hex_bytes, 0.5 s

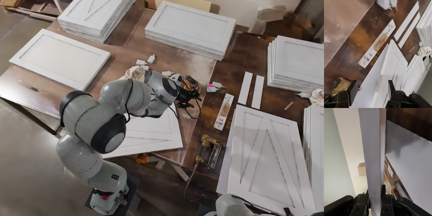R 550 996 10, -8 27 96, -9 96 -28, 17. L 193 975 553, 74 67 0, 62 -70 36, 56. Camera 1203, 0 88 47, 100 0 0

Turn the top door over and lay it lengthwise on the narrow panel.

803AFA80A9147FD794FF48F16A256F95E858856600
